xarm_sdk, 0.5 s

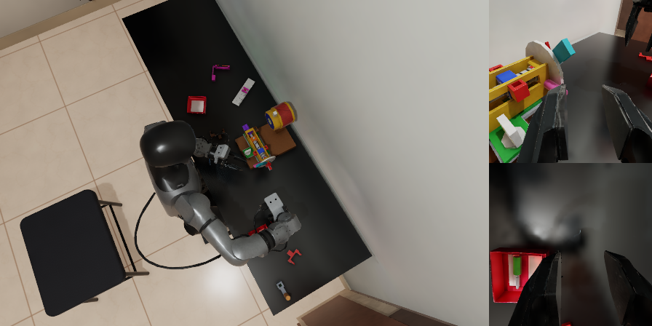R 248 -246 98, -2 34 -94, 100 7 0, 35. L 219 -32 126, 68 -72 -13, -72 -69 0, 29. Camera 87 -322 1257, 12 25 -96, 90 -44 0
right.set_servo_cartesian([248.4, -246.0, 98.1, 179.8, -19.9, 93.9])
right.set_gripper_position(373)
left.set_servo_cartesian([219.2, -32.3, 125.8, 180.0, -82.4, -46.4])
left.set_gripper_position(306)

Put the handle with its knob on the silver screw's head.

right.set_servo_cartesian([233.9, -277.4, 91.2, 180.1, -12.7, 93.3])
right.set_gripper_position(388)
left.set_servo_cartesian([219.3, -32.3, 125.7, 179.8, -82.4, -46.3])
left.set_gripper_position(304)
